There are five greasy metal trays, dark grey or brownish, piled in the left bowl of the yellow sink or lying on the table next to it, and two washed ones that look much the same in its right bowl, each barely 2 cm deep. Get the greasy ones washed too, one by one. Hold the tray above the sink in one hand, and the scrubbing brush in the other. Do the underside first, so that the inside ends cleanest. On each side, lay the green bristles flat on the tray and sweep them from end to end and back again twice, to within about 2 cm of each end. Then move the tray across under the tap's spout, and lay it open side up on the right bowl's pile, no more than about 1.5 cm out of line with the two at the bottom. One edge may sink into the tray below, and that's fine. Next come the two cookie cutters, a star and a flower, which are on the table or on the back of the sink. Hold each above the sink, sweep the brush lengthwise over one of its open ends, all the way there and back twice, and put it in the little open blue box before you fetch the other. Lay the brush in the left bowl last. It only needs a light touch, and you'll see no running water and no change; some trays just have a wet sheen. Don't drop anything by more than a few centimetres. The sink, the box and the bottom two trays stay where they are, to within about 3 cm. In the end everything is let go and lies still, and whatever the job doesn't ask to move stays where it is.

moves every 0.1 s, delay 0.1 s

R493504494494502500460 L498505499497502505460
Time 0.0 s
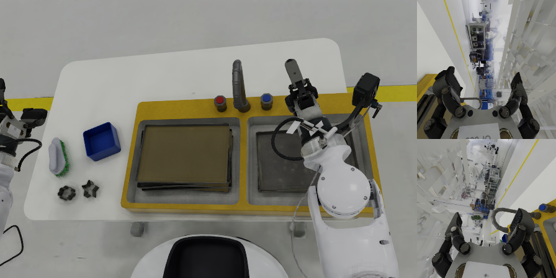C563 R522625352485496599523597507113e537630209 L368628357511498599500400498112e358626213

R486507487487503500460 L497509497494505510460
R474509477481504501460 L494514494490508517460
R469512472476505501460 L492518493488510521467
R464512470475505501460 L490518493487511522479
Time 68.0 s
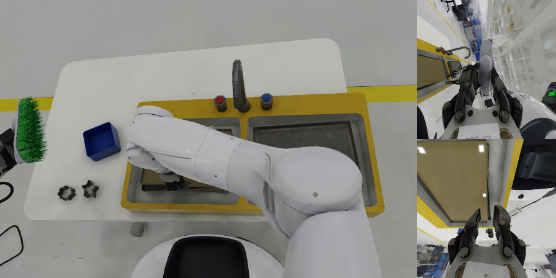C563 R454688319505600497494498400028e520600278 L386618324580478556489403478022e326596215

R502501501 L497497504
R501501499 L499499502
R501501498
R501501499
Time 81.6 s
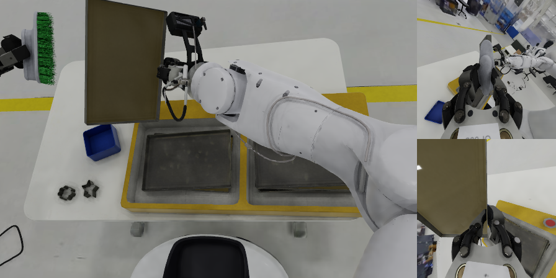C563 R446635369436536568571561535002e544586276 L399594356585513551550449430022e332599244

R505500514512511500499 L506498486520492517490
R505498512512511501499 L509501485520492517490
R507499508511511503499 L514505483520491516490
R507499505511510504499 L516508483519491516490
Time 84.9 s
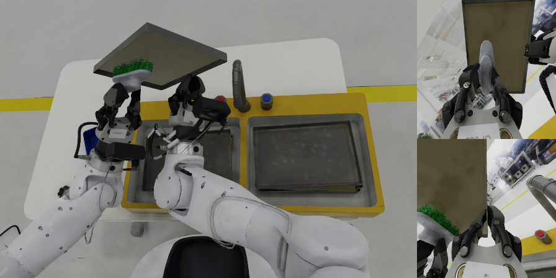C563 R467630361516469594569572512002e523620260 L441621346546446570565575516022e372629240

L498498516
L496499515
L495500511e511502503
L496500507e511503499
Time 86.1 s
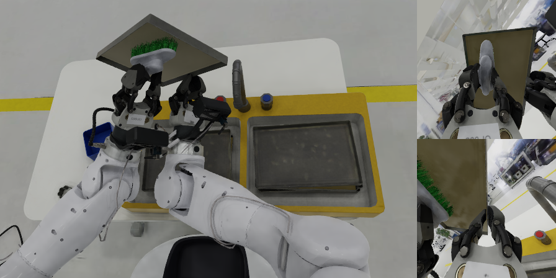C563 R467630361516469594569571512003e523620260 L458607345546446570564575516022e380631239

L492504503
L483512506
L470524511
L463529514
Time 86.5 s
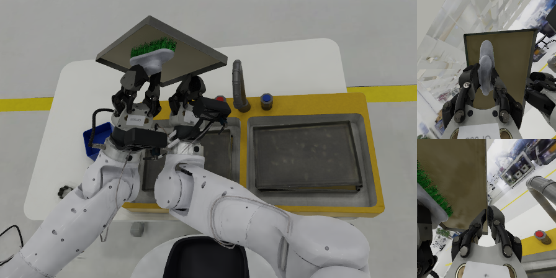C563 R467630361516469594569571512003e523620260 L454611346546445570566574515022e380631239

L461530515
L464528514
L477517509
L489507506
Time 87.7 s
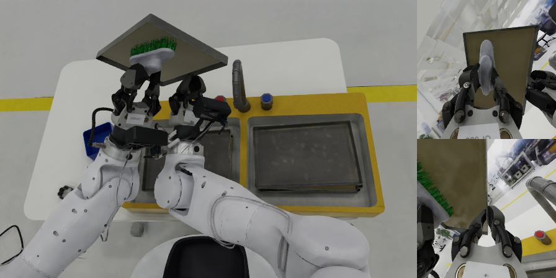C563 R467630361516469594569572512003e523620260 L458606345546445570565575516022e382632237

L495504502
L485512505
L471524511
L463529514
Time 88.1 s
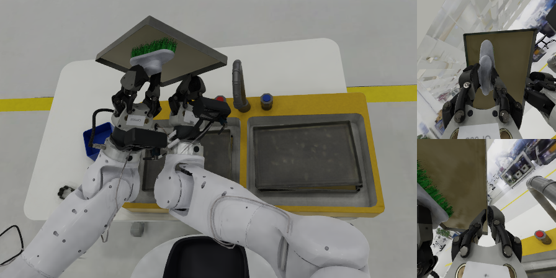C563 R467630361516469594569571512003e523620260 L454611346546445570566574515022e381632238

L462530514
L464527513
L478516509
L489507506
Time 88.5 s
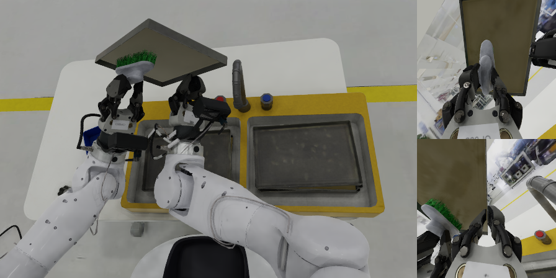C563 R467630361516469594569571512003e523620260 L442621350546445570565574515022e379631240

L498500503
L498499503
L499498502
L499497502
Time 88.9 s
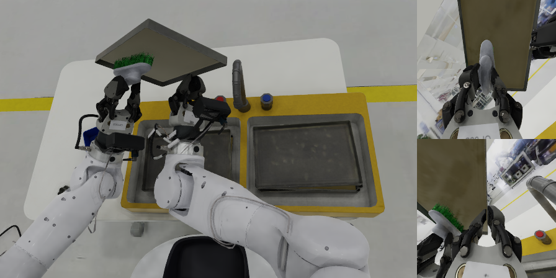C563 R467630361516469594569571512003e523620260 L440622351546446570565575515022e378630241

L499497502
L499497501
L499497501
L499498502e505501499
L499498502e505501499
L499498501
hold
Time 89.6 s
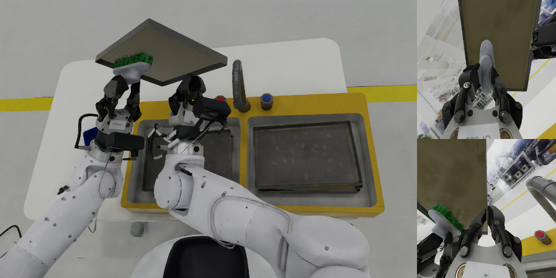C563 R467630361516469594569572512003e523620260 L440622351546445570565575516022e379631240

hold
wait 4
L498501491
L496502480
L494506470
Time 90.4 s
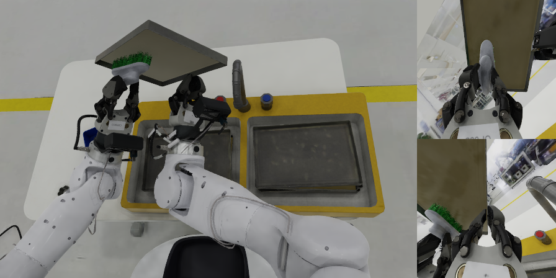C563 R467630361516469594569571512002e523620259 L439621348545445570565574516022e378631237

L493508467
R497509493494501503499e499510487 L493508467
R493518485488501505499e500514480 L494508469
R488530474480501509499 L475501471496501497490e484498464
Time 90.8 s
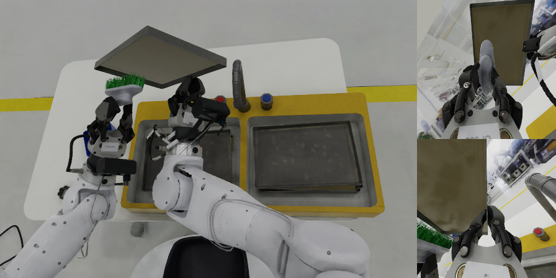C563 R466632359517474595568573508002e523622257 L437623337545445570565574516022e373632227

R485536468476501510499 L455495472491502493490e472492457
R485536465475500511499 L449493474490502492490
R486535466475500511499 L457494475491503493490
R489533467475500510499e496514471 L464495479491503493490
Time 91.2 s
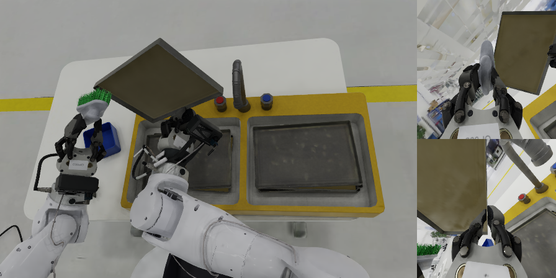C563 R461648349519510598556580481002e522627248 L420621329541449576573568506022e363629214

R490532468475501510499e495513471 L467495482491502492490
R492531467474501511499 L473496485491503492490
R493528468475500511499 L477497487491503492490
R497524471475500511499 L480497489491503492490
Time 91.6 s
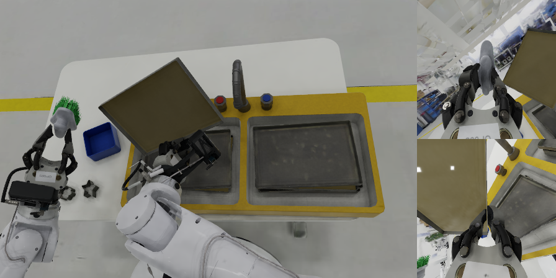C563 R457662337515547587545575452002e521632239 L407618324538455581581559494022e355623204

R500523472475499510499 L482498491491502492490
R502519474476499510499 L485498493491502491490
R505517474475499509499 L488498495491503491490
R512515478475501508499e505500498 L490499496492503491490
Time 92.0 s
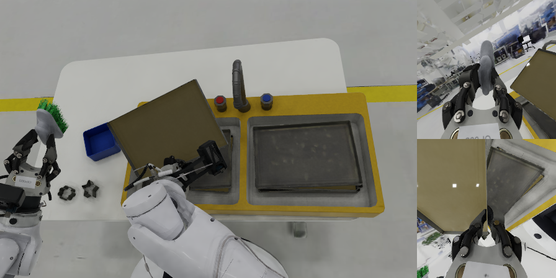C563 R456674325504577564536559428002e521633234 L399617322535462585587546484022e350618198

R516512482475503508499e512495512 L491499497492503491490
R530506494476507504499 L493500498492503490490
R541500504477510500499 L494499499492503491490
R552495513479513497499e539467553 L495500499492503491490
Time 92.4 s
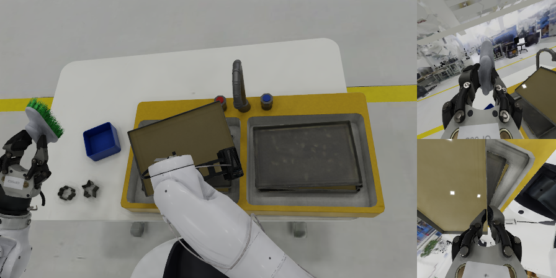C563 R466682317498596526524526407002e528628240 L395616322534469589592529475022e347615195

R558492518481515495499 L496499499493503490490
R573492520486513492499 L497500500493503490490
R577494517490511493499e544458523 L497500501493504490490
R573500505493508496499 L497499501493504490490
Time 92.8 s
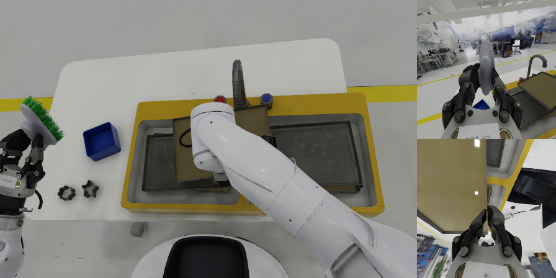C563 R490681319504600502508501400002e544614253 L393616322534474590594512468022e346613194

R572503500497506497499 L497500501493504490490
R570505494499505499499 L498500500493504490490
R569506491499505499499e541471479 L498500501493504490490
R568512491500504499499e536470481 L499499501493505490490
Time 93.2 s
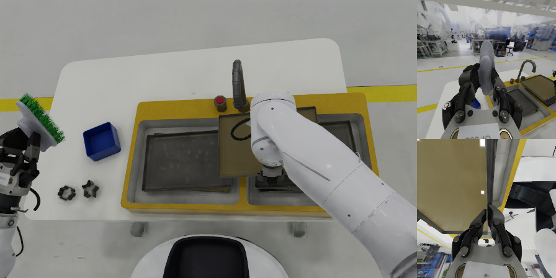C563 R513683317505600498501498400002e557607249 L391616323535478591593496463022e345611193

R568516493500504498499 L498500501493505490490
R544519494499503498499 L498500500494505490490
R520520496 L498500500494505489490
R502511498 L499500500496502494490
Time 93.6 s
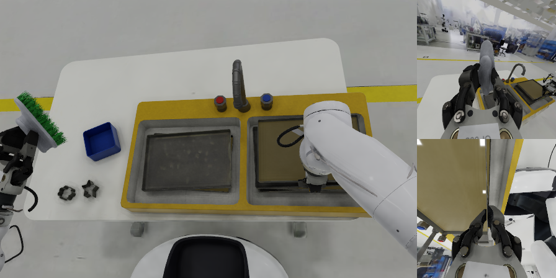C563 R534689314507600498497498400002e566600243 L390616324539482590588478458022e344610193

R500504499e501495503
Re502494503 Le495497502
R503499501 Le495497502
R503499501
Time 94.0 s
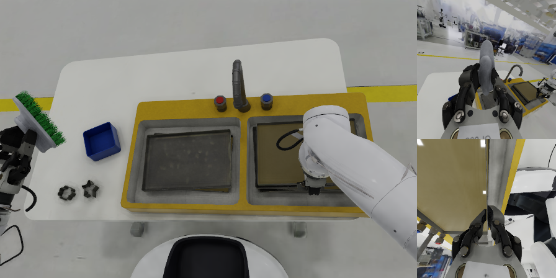C563 R533692314507600498498498400002e566599244 L390616324539483591587474458022e343609193

R502499501
R502499501
hold
hold
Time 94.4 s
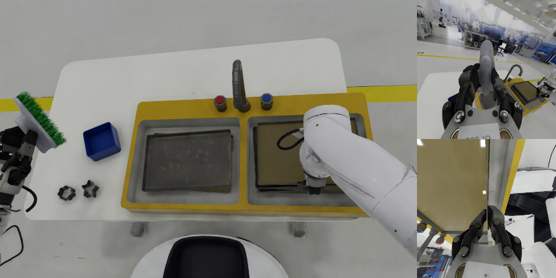C563 R534691314507600498498498400002e566599244 L390616324539483591587474458022e342609194

hold
hold
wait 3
R500504500
R500509500
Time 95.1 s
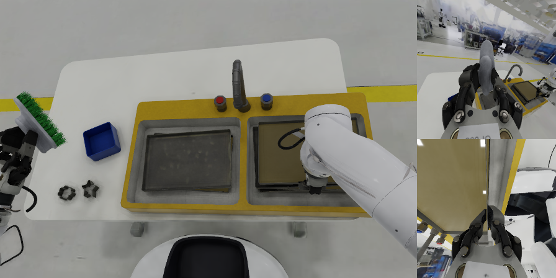C563 R534692314507600498497498400002e566599244 L390616324539483591587474458022e342609194

R499508499
R497506498e501494505
R498504498500500500527e502493505
R502501499500499499527
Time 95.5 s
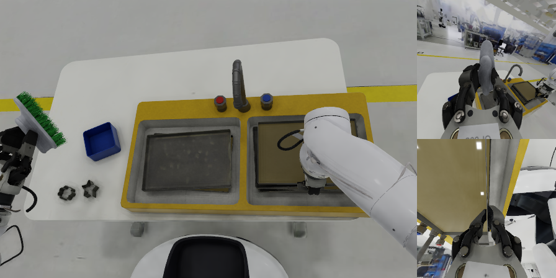C563 R534694314506600498497498400005e566599245 L390616324539483591587474458022e342609194

R501500499500500500520
R499501498499500500505
R499501498
hold
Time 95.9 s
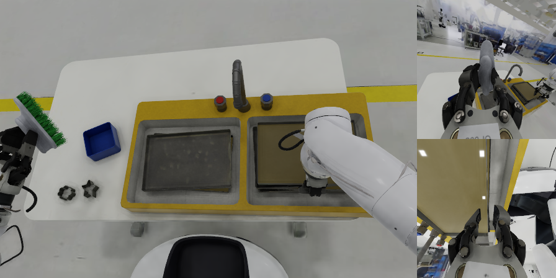C563 R534694314507600498497498400028e566598245 L390616324539483591587474458022e342609194

R498502498
R492488497 L499500501498503495490
R487474497 L498500501495505491490
R464474502501498501500 L497500502494505490490
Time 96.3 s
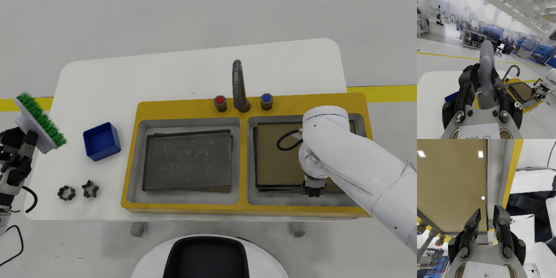C563 R532689313507600497497497400028e565598247 L390616324541484590583466456022e341608194

R446482504 L497498501494506490490
R428493503501496501500 L497499501494506490490
R426500503500496501500e467511533 L496499501494506490490
R425505502500496502500e462510534 L497499500494507490490
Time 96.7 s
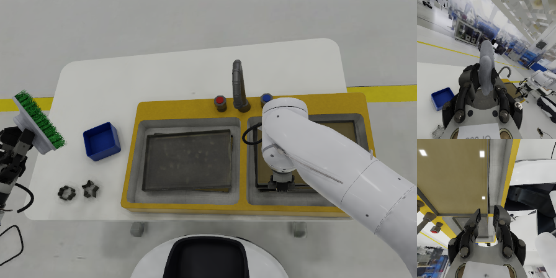C563 R512685316507600498498498400028e560600253 L389616325545485588574451454022e339607195

R429505504500496500500 L496499500494507490490
R429507503 L496499500494507491490
R427508501 L496500500494507491490
R428511499 L497499500494508490490
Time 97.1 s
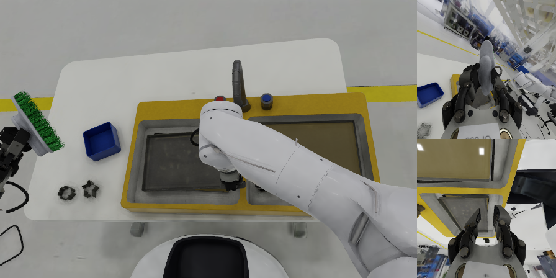C563 R485687318507600498501498400028e543605265 L388616325552486584560436453022e336604197

R428512499500498501500e442503521 L497499500494508490490
R441511498e451498518 L497498501494508491490
R455507500 L497499500494508491490
R476504500 L498499500494509490490
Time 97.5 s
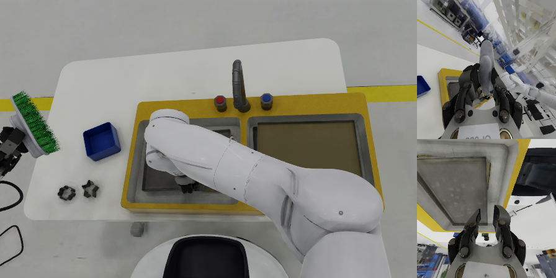C563 R460692319506600498502498400028e524607272 L386617325559486580544423454022e332600201

R490502498 L498499499494509490490
L498499500494509491490
Re500491507 L499499500494509491490
Re500489508 L499499500494510491490
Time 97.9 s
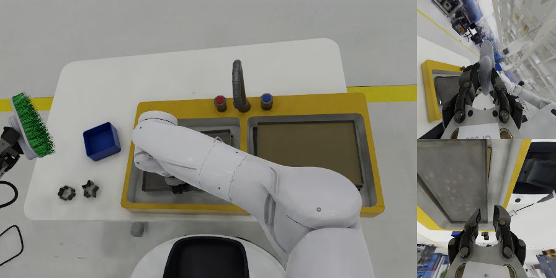C563 R455692319506600498503497400028e520607274 L385617325566484574526413458022e328596206

R503500503 L499499499494510491490
R501500501 L499499500494509491490e499502510
L499499500494510491490e502507508
L499498501494509490490
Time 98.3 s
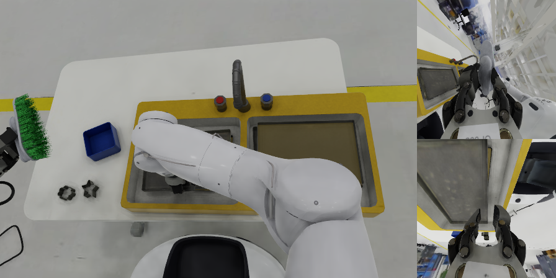C563 R456692319506600498503498400028e520603276 L385617324574482564506406466022e326594212

Re499492505 L499498501494509491490
Re499490506 L500499500493510492490
R502499502 L499498501493510492490e506512508
L500498502497506495490e506512503
